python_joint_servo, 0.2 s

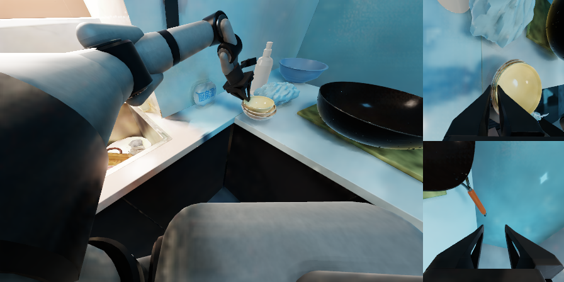R joints 59 49 128 -149 -21 38 -72, 215 -536 236, 49 -86 -13, 19 -4 98, 41. L joints -81 14 -52 -69 93 73 -8, 534 -83 68, 4 -56 -83, -69 -61 38, 12. Torso joints 359. Base. Camera 63 61 311, 70 -1 -72, -1 -100 0
right.servo_j([1.038, 0.860, 2.238, -2.608, -0.361, 0.667, -1.252])
right.gripper.move(0.041)
left.servo_j([-1.408, 0.247, -0.903, -1.199, 1.623, 1.277, -0.144])
left.gripper.move(0.012)
torso.move(0.359)
base.move(0.000, 0.000, 0.000)

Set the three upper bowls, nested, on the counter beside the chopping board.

right.gripper.move(0.042)
left.servo_j([-1.404, 0.215, -0.895, -1.170, 1.587, 1.274, -0.160])
left.gripper.move(0.000)
